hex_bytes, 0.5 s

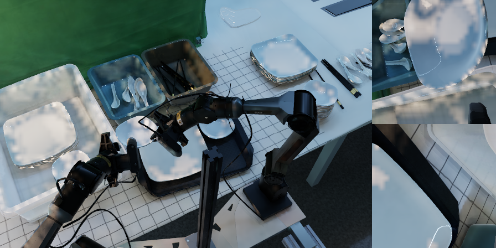R -97 934 664, -68 73 10, -68 -67 30, 4. L -191 872 559, 14 69 71, 14 70 -70, 30. Camera 1142, 0 79 61, 100 0 0

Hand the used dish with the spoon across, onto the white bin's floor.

83D8578337DA89175AFFF83A8058547DF814896B3F
